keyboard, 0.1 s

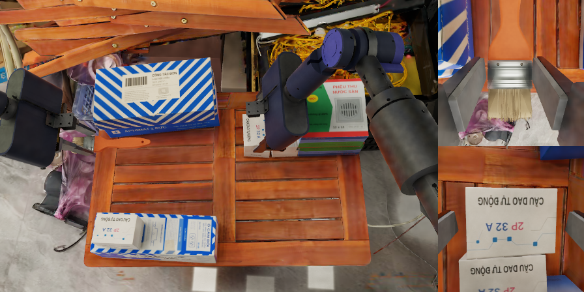R 25 803 363, -35 94 4, -3 -5 100, 90. L -319 753 319, 46 89 1, 2 0 -100, 36. Camera 884, -7 93 37, 100 7 0

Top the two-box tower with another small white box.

R> a3 f5 x1 L> x36
